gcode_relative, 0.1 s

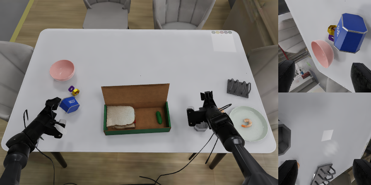R 358 -303 138, 67 -11 -73, 74 18 65, 66. L 341 336 158, 84 -15 -52, -41 44 -80, 67. Camera -3 -5 896, 49 -1 -87, -1 -100 1

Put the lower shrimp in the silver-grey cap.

T1 G91 G1 X1.1 Y-15.7 Z-6.3 A2.0 B4.3 C-4.9 S66.4
T2 G91 G1 X0.0 Y0.0 Z0.0 A0.0 B0.0 C0.0 S67.7
